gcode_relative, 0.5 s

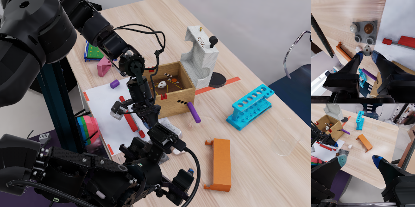R 169 -338 219, 74 33 -58, 41 -91 0, 69. L 216 -123 56, 8 -51 -86, -2 86 -51, 22. Camera -18 -644 771, 29 62 -73, 91 -43 0

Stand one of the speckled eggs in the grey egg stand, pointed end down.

T1 G91 G1 X0.0 Y0.0 Z0.0 A0.0 B0.0 C0.0 S69.7
T2 G91 G1 X-2.0 Y-10.8 Z-9.8 A4.0 B-1.2 C-4.3 S18.6
